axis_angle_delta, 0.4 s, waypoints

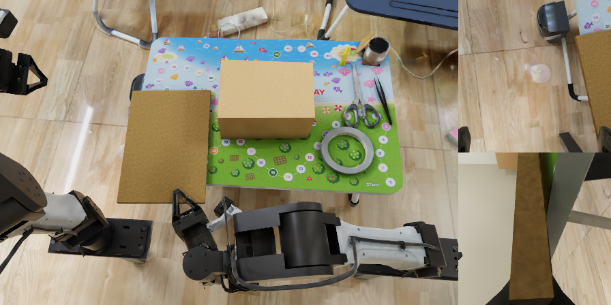R 96 154 9, 86 50 -6, -4 -4 -100, 12. L 240 430 231, 42 -11 -90, -15 -99 5, 90. Camera -116 -6 754, 39 7 -92, 7 -100 -5

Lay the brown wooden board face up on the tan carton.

right position: 0.0 0.6 5.0; rotation: 0.19 -0.86 0.47 4.4; gripper: 0.0
left position: 0.0 0.0 0.0; gripper: 9.0
